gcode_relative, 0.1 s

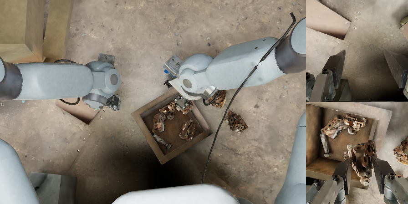R 371 -108 178, -4 4 -100, 65 -76 -5, 30. L 382 143 192, 0 7 -100, -28 -96 -7, 56. Camera 107 20 1450, 21 -2 -98, -10 -99 0

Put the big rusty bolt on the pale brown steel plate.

T1 G91 G1 X13.2 Y-8.8 Z-1.3 A0.1 B0.2 C-2.1 S0.0
T2 G91 G1 X-6.8 Y-14.7 Z-3.3 A0.0 B0.1 C2.6 S55.4
